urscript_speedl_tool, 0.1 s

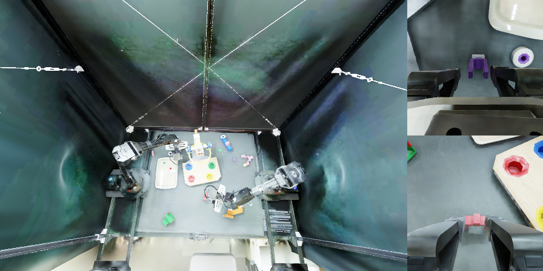R 54 1123 128, -66 72 19, 29 1 96, 21. L -156 1202 469, 2 100 1, -99 3 -13, 40. Camera 1240, 2 90 44, 100 -2 0

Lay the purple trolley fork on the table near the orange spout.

speedl(in_tool([0.000, 0.000, 0.000, 0.00, 0.00, 0.00]), a=5) # right
rq_move(163) # right
speedl(in_tool([0.000, 0.000, 0.000, 0.00, 0.00, 0.00]), a=5) # left
rq_move(90) # left
